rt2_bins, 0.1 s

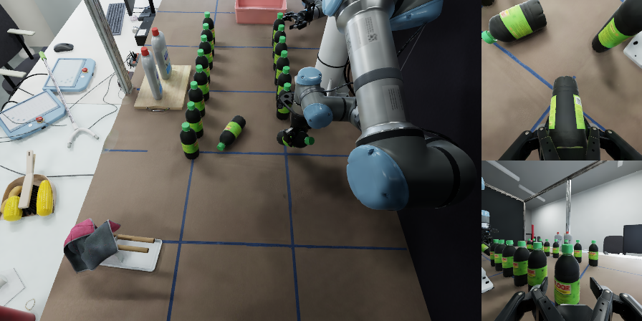R 165 -449 119, 85 52 -4, 52 -85 0, 88. L 178 410 113, -3 0 -100, -79 -62 2, 66. Camera 381 1143 993, 2 -58 -81, -100 -2 0

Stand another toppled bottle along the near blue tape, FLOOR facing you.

0 128 128 128 128 128 128 0 130 121 138 126 137 126 182
